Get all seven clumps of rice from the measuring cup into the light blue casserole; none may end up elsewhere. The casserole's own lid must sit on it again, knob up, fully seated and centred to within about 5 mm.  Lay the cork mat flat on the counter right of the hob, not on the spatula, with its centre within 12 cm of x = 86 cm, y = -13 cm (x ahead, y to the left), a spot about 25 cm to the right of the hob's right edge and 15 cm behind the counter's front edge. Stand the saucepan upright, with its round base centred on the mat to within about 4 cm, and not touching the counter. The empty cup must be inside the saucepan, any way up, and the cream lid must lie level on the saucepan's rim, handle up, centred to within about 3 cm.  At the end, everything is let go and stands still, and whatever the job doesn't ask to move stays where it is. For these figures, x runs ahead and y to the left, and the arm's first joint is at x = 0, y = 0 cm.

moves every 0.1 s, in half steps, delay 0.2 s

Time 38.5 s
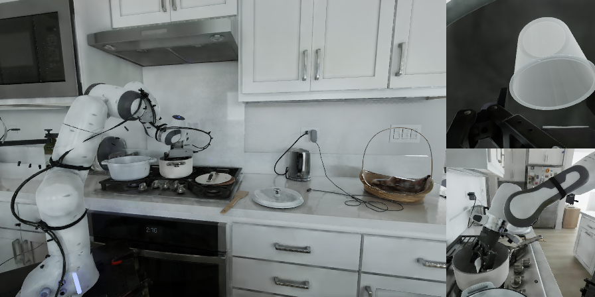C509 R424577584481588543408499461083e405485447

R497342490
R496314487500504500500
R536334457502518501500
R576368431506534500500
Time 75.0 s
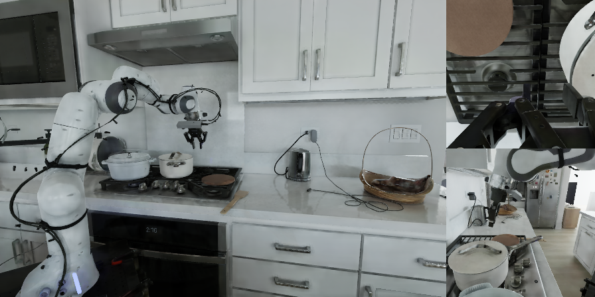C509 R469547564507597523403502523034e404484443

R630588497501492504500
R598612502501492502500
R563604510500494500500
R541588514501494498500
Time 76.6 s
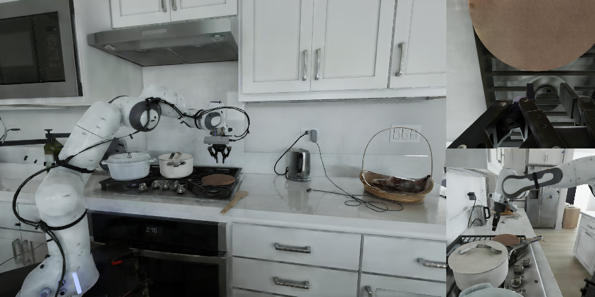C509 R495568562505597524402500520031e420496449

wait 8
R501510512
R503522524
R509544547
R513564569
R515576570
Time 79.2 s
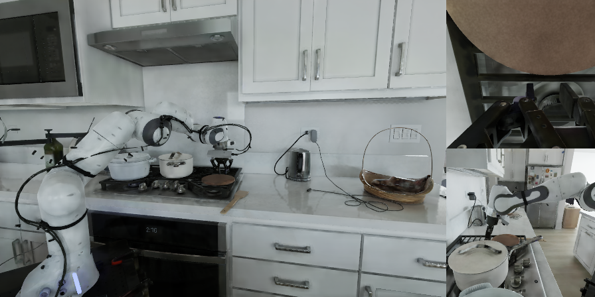C509 R498588573504597525402499519031e426508458

R480500427
R474498412
R470496407
R463494404
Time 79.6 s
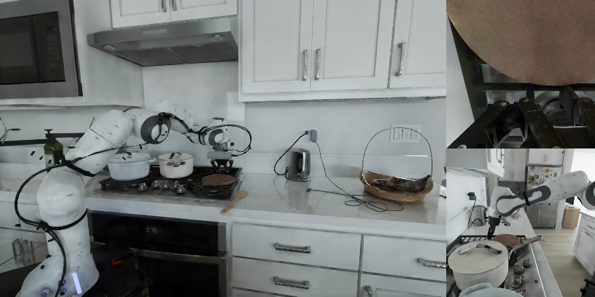C509 R499589566506597524402501520031e425504454

R457494406
R455498405
R457498412
R457496421
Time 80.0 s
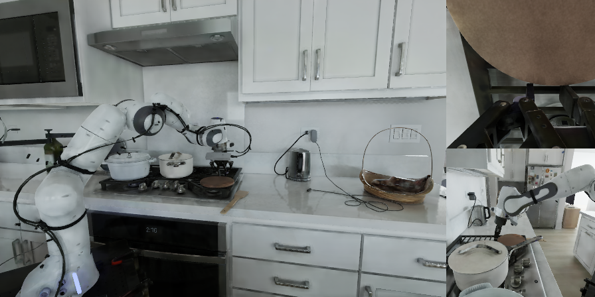C509 R497588557506597524402501521031e423498449

R460498438
R465498458
R470496473
R475496484
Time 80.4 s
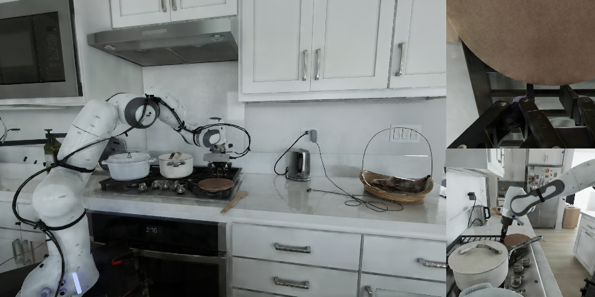C509 R495588549506597523402501521031e420493444

R476494488
R478494489
R483474490
R489456491
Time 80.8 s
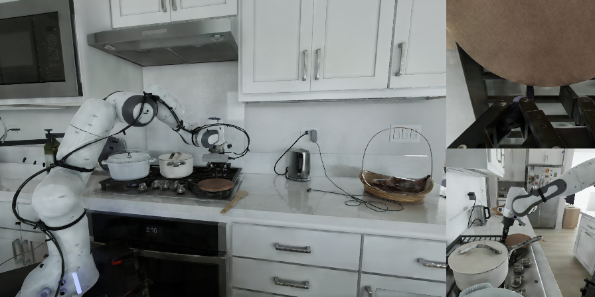C509 R493588548505597523402500521031e418491443

R491438482505506505500
R490428472507514509500
R485444444515528517500
R479460425521538523500
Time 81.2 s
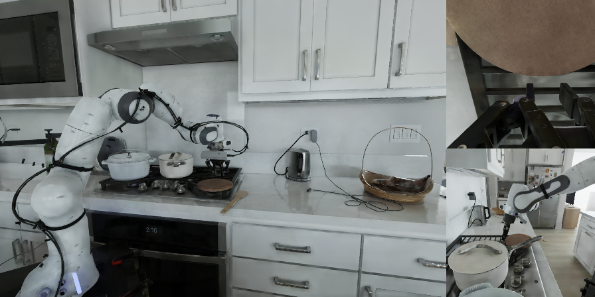C509 R493580546504596528403497525031e414487439

R473476402529552529506
R471484388536562532506
R468484376540568532507
R466482368541574534500
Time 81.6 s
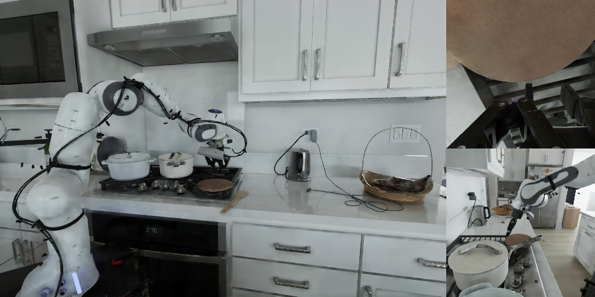C509 R491576536498591541412479543037e407482432

R463476367541576534506
R461472368543576534500
R460472372543574534505
R461472376545574535500
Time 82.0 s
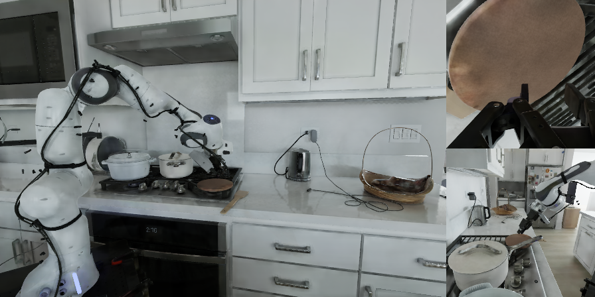C509 R488574517501579562442450564044e393475424

R464490394550564538500
R463504413555552541500
R471524440558538538500
R481536460559528533500
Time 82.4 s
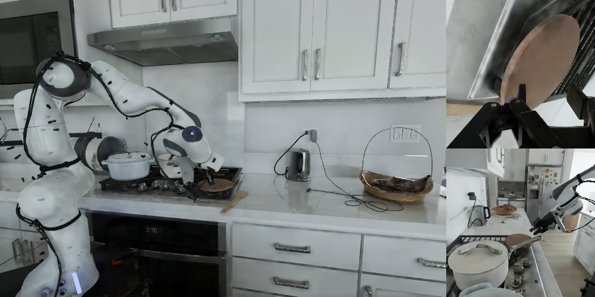C509 R483576497515561578482424563047e380473420

R492536477554520529500
R501532489548514524500
R508522500538510518500
R512514507531506514500
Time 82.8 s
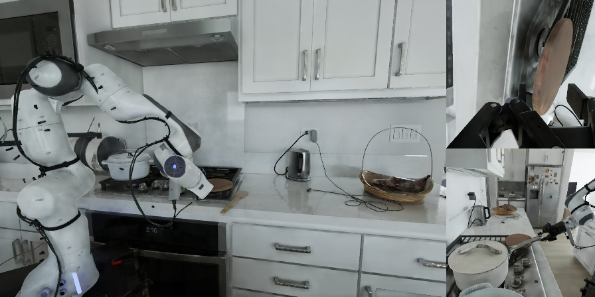C509 R479583489519543588502410544047e382473418

R514502515521502509500
R516492519514498505500
R516486519511496501500
R516482520508496500500
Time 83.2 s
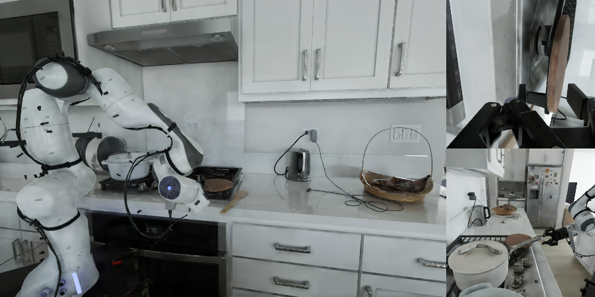C509 R479587488520538590508407537047e387473417

R517482518508496500500
R517484518508496500500
R517486516506496500500
R514494513
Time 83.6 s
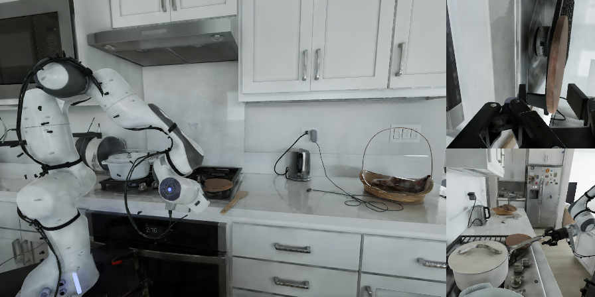C509 R479585489520536591507407535047e388473417

R508500508
R504504505
R499504502
R496502501
